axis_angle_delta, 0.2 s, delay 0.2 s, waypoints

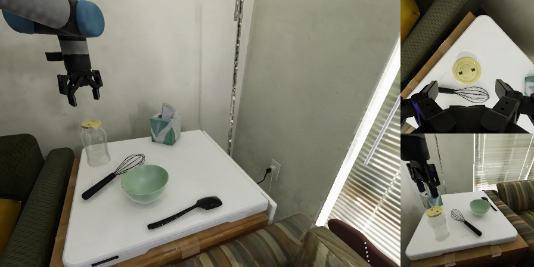R 674 350 264, -1 0 -100, 98 17 -1, 85. Camera 323 -347 492, 76 47 -45, 54 -84 5

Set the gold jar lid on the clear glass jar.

position: 0.0 -0.2 0.1; rotation: -0.64 0.75 -0.15 0.1; gripper: 8.5
